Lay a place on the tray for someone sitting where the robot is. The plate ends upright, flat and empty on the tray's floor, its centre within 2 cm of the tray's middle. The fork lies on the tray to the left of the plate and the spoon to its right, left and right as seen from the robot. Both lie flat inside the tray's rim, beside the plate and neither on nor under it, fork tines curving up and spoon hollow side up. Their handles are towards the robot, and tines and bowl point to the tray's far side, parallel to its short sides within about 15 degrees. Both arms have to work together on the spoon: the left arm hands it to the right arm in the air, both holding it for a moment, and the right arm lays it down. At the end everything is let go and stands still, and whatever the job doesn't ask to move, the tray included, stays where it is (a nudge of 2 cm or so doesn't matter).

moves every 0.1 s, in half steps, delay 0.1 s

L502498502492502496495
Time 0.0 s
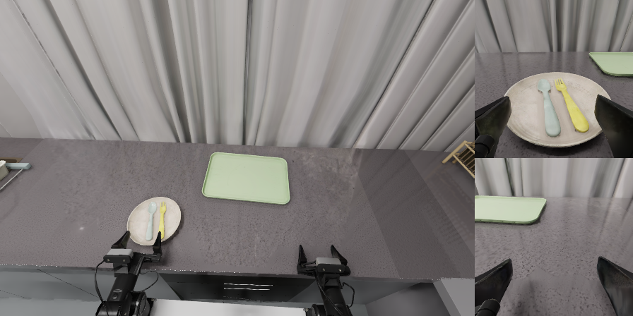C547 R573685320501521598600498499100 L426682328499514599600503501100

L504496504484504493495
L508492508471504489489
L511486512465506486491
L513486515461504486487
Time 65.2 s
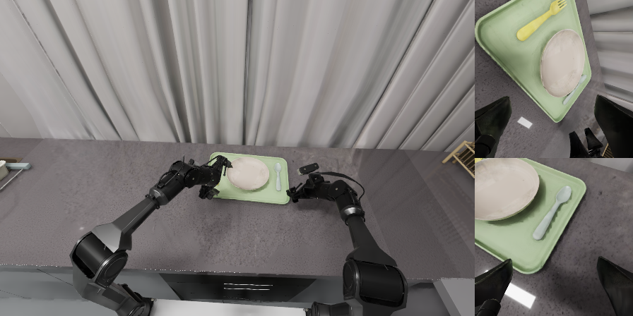C547 R566676374472574562591501541099 L493660372541575551547434559099

R493468520513512515500 L492532498490500508500
R491468520513512515500 L494532498490500506500
R491468520513512515500 L494530498490500506500
R491468520515510515500 L494530498490500506500
R491468520515510515500 L494530498490500506500
R491468520515510513500 L494530500490500506500
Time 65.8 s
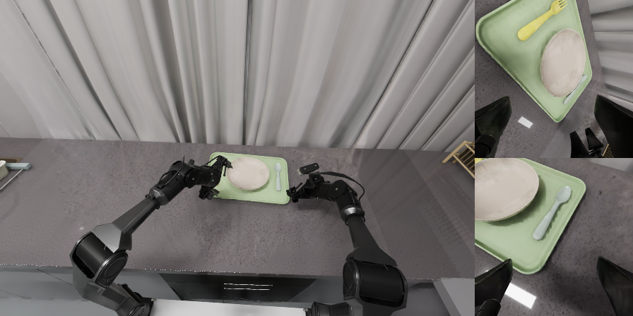C547 R566676374472574562592501540099 L493661371541576551547435559099

R491468520513512515500 L492530500490500508500
R491468520513512515500 L492530500490500508500
R491468520513512515500 L494530500492500506500
R491468520515510515500 L494528500492500506500
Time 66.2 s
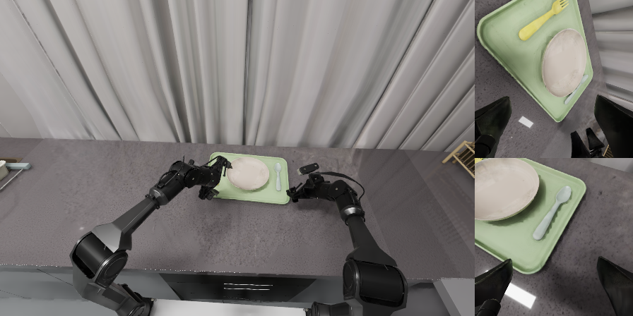C547 R566676374472574562592501540099 L493661371541576551547435560099

R491468520515510513500 L494528500492500506500
R491468520515510513500 L494528500492500506500
R491468520515510515500 L494528502492498506500
R491468520513510515500 L494528502492498506500
R491468520513512515500 L494528500492500506500
R491468520515512515500 L494528500492500506500
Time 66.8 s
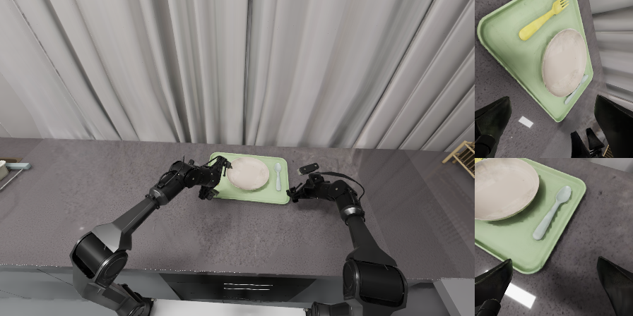C547 R566676374472574562592501540099 L493661371540576551547435560099

R491468520515512515500 L494528500492500506500
R491468520515510515500 L494528500492500506500
R491468520513512515500 L494528500492500506500
R491468520513512515500 L494530500492500506500
R491468520513512515500 L494530500492500506500
R491468520515510515500 L496526500492500506500
R491468520515510513500 L496524502492498506500
R491468520515510515500 L496524502492498506500
R491468520513510515500 L496522502494498504500
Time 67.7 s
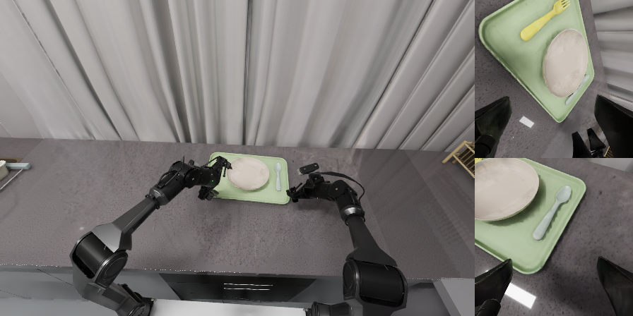C547 R566676374472574562592501540099 L493662371540577550548436560099

R491468520513510515500 L496522502494500504500
R491468520515512515500 L496522502494500506500
R491468520513512515500 L496522502494500506500
R491468520513512515500 L498522502494500504500
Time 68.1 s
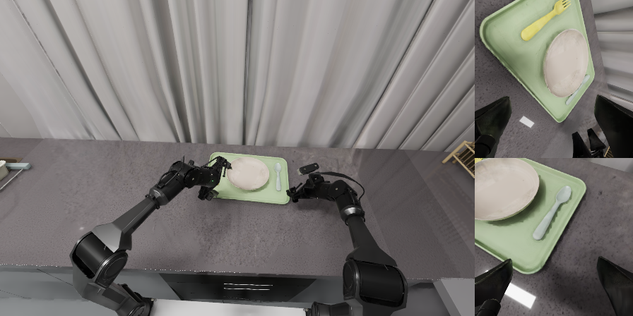C547 R566676374472574562592501540099 L493662371540577550548436560099

R491468520515512515500 L496522502494500504500
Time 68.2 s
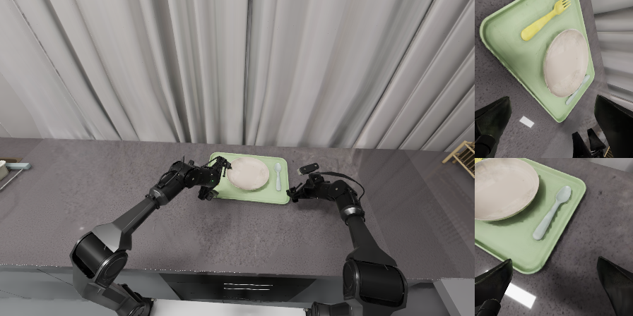C547 R566676374472574562592501540099 L493662371540577550548436560099

done
